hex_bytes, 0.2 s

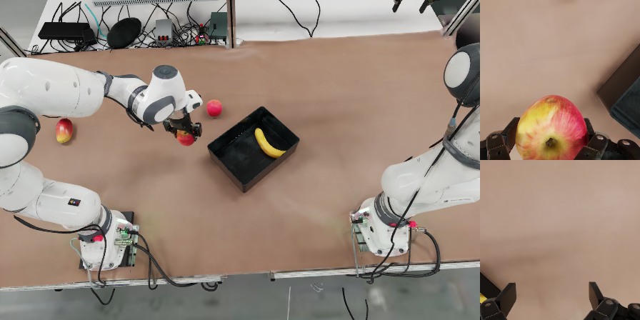R 560 604 852, -2 100 -5, 100 1 -2, 84. L -229 931 559, -2 100 -2, 99 1 -17, 72. Camera 1076, -1 90 44, 100 1 0

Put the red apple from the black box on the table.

80080080080080080002083151681F7F880C754A0B
